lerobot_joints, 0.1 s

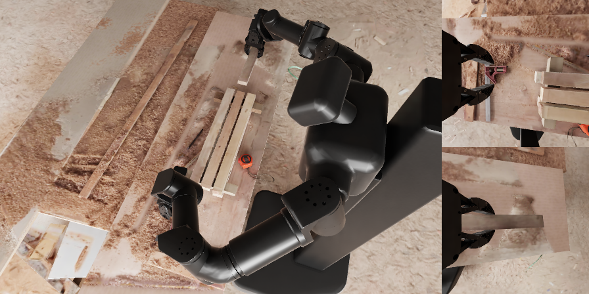R joints -26 -55 8 -38 -118 28 -59, 358 -730 129, 5 -28 -96, -100 2 -5, 44. L joints -72 41 -101 -100 21 61 -42, 420 200 119, 0 0 -100, -100 -8 0, 58. Camera 145 522 1329, 15 -48 -86, -95 -30 0
{"right_j1.pos": -26.4, "right_j2.pos": -54.9, "right_j3.pos": 8.4, "right_j4.pos": -37.9, "right_j5.pos": -118.2, "right_j6.pos": 27.8, "right_j7.pos": -58.7, "right_grip.pos": 42, "left_j1.pos": -72.1, "left_j2.pos": 40.8, "left_j3.pos": -100.7, "left_j4.pos": -99.9, "left_j5.pos": 21.0, "left_j6.pos": 61.4, "left_j7.pos": -42.1, "left_grip.pos": 55}

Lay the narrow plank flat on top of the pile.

{"right_j1.pos": -15.3, "right_j2.pos": -54.5, "right_j3.pos": 2.9, "right_j4.pos": -52.2, "right_j5.pos": -122.2, "right_j6.pos": 21.2, "right_j7.pos": -64.1, "right_grip.pos": 0, "left_j1.pos": -72.1, "left_j2.pos": 40.8, "left_j3.pos": -100.7, "left_j4.pos": -99.9, "left_j5.pos": 21.0, "left_j6.pos": 61.4, "left_j7.pos": -42.1, "left_grip.pos": 55}
